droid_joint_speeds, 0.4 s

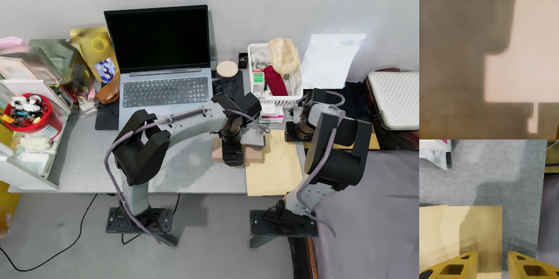R joints -15 97 52 -34 -4 -15, 303 -300 19, 20 2 -98, 1 -100 -2, 23. L joints -51 108 81 -55 8 39, 224 -81 84, -1 -19 -98, -100 1 1, 80. Camera -139 -17 857, 46 3 -89, 2 -100 -2

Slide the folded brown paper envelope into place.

[0.00, 0.00, 0.00, -0.01, -0.01, -0.02, 0.91, 0.00, 0.00, 0.00, 0.00, 0.00, 0.00, 0.26]
